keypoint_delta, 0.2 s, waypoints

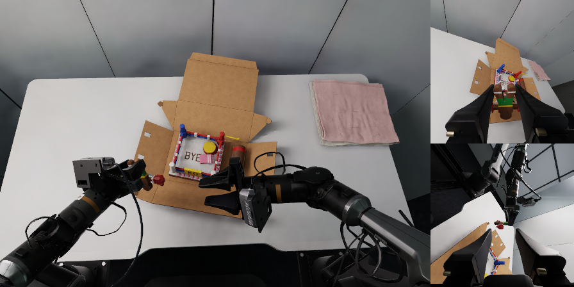R 6 609 159, -96 29 2, -24 -83 50, 47. L -174 666 238, 43 45 78, 83 -53 -16, 41. Camera 859, 3 91 41, 100 -3 0

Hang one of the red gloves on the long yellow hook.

R500500500499497503501504498 L526477488533460475568450495
